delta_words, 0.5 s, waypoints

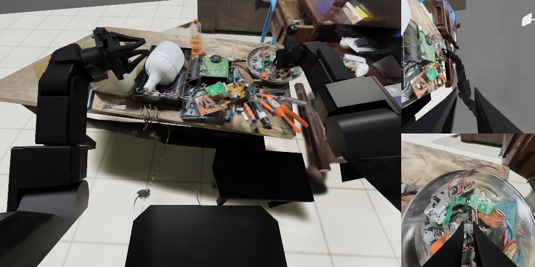R 318 433 596, -12 71 69, 99 1 17, 14. L -146 245 394, 92 -6 38, -1 -99 -12, 28. Base. Camera 475, 0 86 50, 100 0 0

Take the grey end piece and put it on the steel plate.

R left 2 down 2 open 14 L right 0 tipaway 1 open 2 B500500499
